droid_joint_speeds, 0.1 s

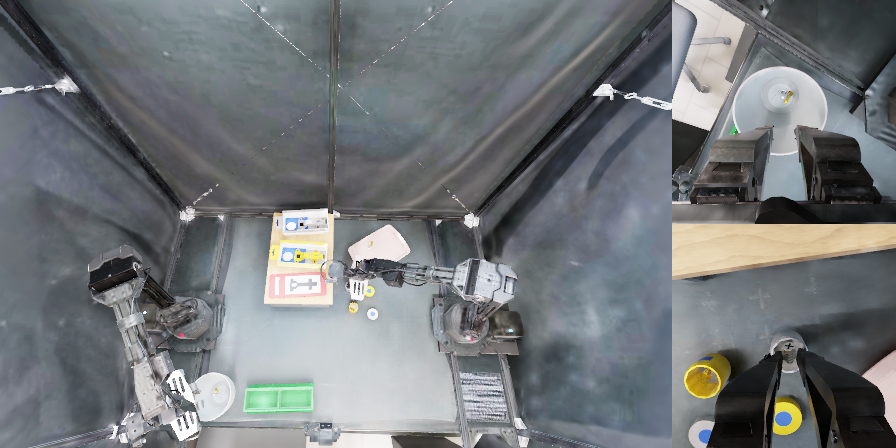R joints -20 10 26 6 36 -19, 132 -76 46, 4 30 -95, 99 -11 0, 9. L joints -62 -17 30 1 78 87, -226 350 173, 2 1 -100, 87 50 2, 19. Camera -164 1 1135, 44 -2 -90, 1 -100 3

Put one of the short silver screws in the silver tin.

[0.00, 0.00, 0.00, 0.00, 0.00, 0.00, 0.65, 0.00, 0.00, 0.00, 0.00, 0.00, 0.00, 0.68]
